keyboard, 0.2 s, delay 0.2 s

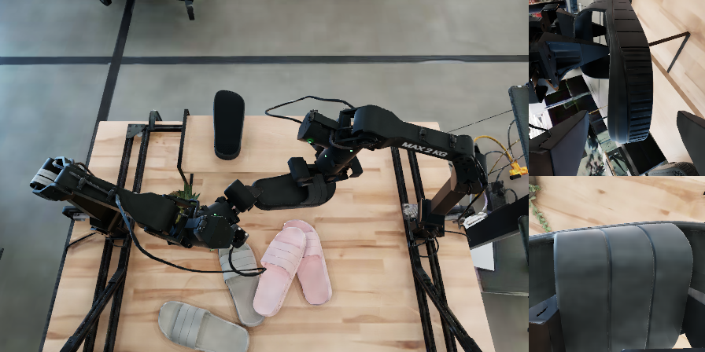R 115 783 350, -35 93 -11, 90 36 25, 56. L -29 745 298, 69 41 59, -44 89 -10, 59. Camera 1047, 0 90 43, 100 0 0

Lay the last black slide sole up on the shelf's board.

R> x21 L> d3 f2 w3 x4
